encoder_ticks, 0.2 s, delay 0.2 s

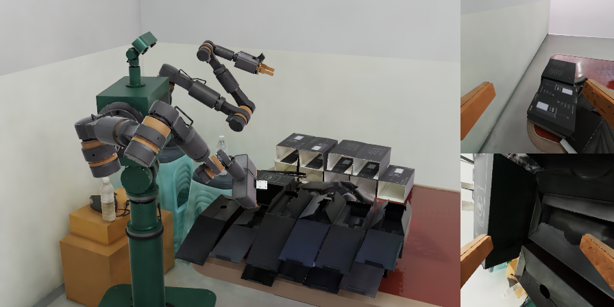R joints 15 44 126 115 25 -1 -53, 438 -213 146, 29 66 -69, 4 -73 -68, 72. L joints -151 -95 120 -149 14 143 -17, 457 403 422, 94 -1 -35, -1 -100 -1, 72. Camera 525 -1775 855, -10 93 -34, 99 11 0
2215,2550,3485,3358,2337,2033,1443,72,334,965,3413,349,2212,3677,1856,72

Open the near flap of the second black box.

2063,2574,3594,3319,2297,1969,1442,60,331,963,3416,351,2213,3679,1855,71
